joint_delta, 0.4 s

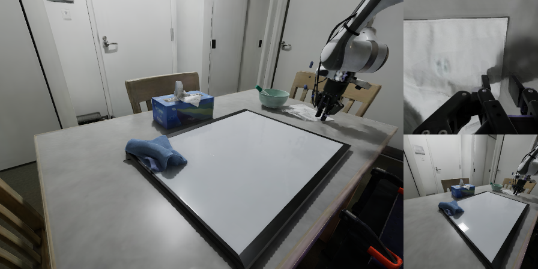R joints -43 36 1 -119 6 162 -110, 454 -407 22, 12 -6 -99, -87 48 -14, 30. Camera 182 518 327, 67 -58 -46, -64 -77 4

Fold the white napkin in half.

R500503501503500501500497
